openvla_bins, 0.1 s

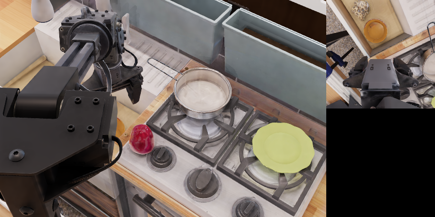R -77 -13 641, -1 58 81, 91 -34 25, 55. Camera 587, 0 -59 -81

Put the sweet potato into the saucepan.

133 133 126 128 124 122 253
